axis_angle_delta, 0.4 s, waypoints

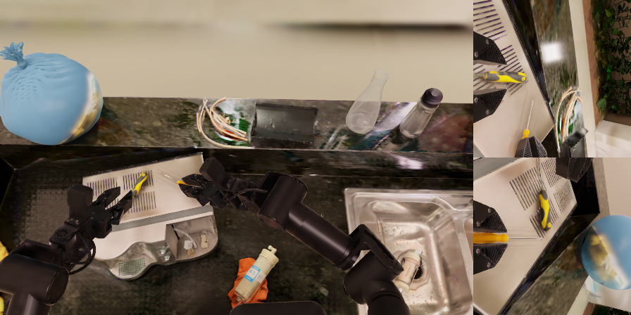R 519 227 286, 37 77 -52, 90 -43 0, 14. L 464 389 329, 79 -24 -56, -28 -96 1, 32. Camera 45 44 1298, 49 3 -87, 3 -100 -2

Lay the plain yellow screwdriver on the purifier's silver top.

right position: 0.1 0.4 -0.5; rotation: 0.71 -0.06 0.71 0.1; gripper: 0.0
left position: 0.0 0.0 0.0; rotation: 0.50 0.66 0.57 0.1; gripper: 3.3
